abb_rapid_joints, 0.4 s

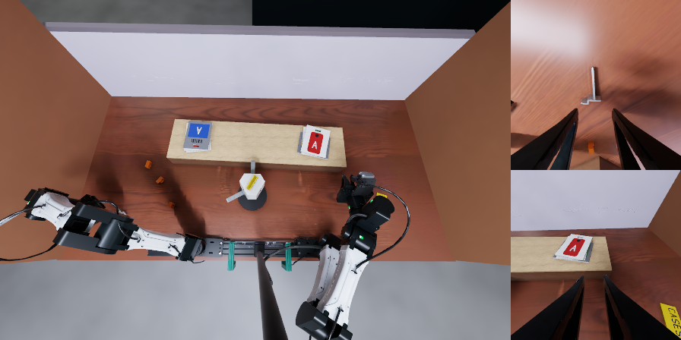R joints -31 28 24 -20 -26 -12, 246 -314 206, 93 -4 -37, -4 -100 1, 27. L joints 74 118 94 -67 1 -65, 126 625 84, 3 0 -100, 68 73 2, 45. Camera 23 32 896, 34 -1 -94, 1 -100 1
T_ROB_R: MoveAbsJ [-30.7,28.4,24.3,-20.2,-26.2,-11.9], vmax, fine, tool0;
T_ROB_R: g_MoveTo 27.0;
T_ROB_L: MoveAbsJ [74.3,117.5,94.5,-66.8,0.9,-65.0], vmax, fine, tool0;
T_ROB_L: g_MoveTo 44.5;

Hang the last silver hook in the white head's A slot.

T_ROB_R: g_MoveTo 27.7;
T_ROB_L: MoveAbsJ [76.0,119.6,94.9,-66.3,0.2,-65.8], vmax, fine, tool0;
T_ROB_L: g_MoveTo 45.3;
